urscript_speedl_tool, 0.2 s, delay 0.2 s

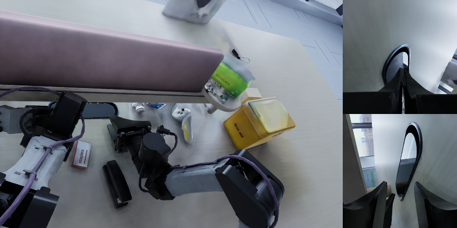R 165 662 426, -35 29 89, 22 95 -22, 37. L 6 675 421, -29 64 71, -18 -76 62, 0. Camera 700, 40 72 57, 88 -48 0

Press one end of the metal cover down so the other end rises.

speedl(in_tool([0.002, 0.001, 0.000, 0.00, 0.00, 0.00]), a=5) # right
rq_move(148) # right
speedl(in_tool([0.001, -0.018, 0.019, 0.00, 0.00, 0.00]), a=5) # left
rq_move(255) # left
